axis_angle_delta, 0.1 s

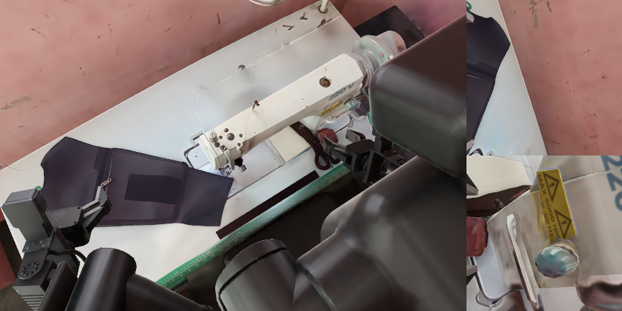R 208 -169 64, 81 -2 -58, -19 -95 -24, 74. L 361 440 273, 77 -28 -57, -36 -93 -2, 107. Camera 83 240 939, 25 -15 -96, -53 -85 0

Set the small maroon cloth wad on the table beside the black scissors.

right position: 1.4 -0.3 -2.3; rotation: -0.88 0.17 -0.44 0.2; gripper: 7.4
